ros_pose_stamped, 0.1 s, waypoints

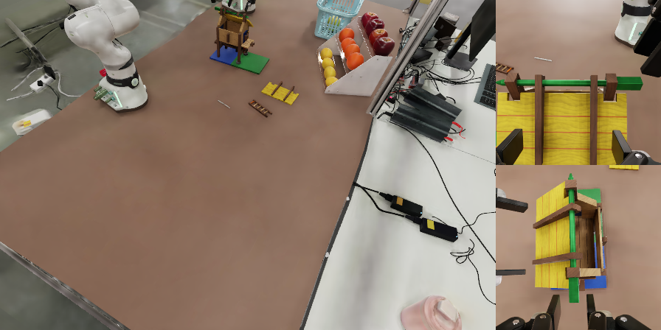R 107 8 277, 29 2 -96, 6 -100 0, 28. L 187 82 226, 7 -80 -59, -100 -8 -1, 89. Camera 861 -1141 862, -23 53 -82, 88 47 6
right_pose: {position: {x: 0.1073, y: 0.0076, z: 0.2775}, orientation: {x: -0.989, y: -0.032, z: -0.147, w: 0.007}}
right_gripper: {position: 0.0282}
left_pose: {position: {x: 0.1872, y: 0.0823, z: 0.2256}, orientation: {x: 0.656, y: -0.606, z: 0.334, w: 0.302}}
left_gripper: {position: 0.0888}

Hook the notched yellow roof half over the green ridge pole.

right_pose: {position: {x: 0.1282, y: -0.0003, z: 0.3381}, orientation: {x: -0.989, y: -0.031, z: -0.145, w: 0.004}}
right_gripper: {position: 0.0325}
left_pose: {position: {x: 0.1873, y: 0.0823, z: 0.2256}, orientation: {x: 0.655, y: -0.606, z: 0.336, w: 0.300}}
left_gripper: {position: 0.0890}
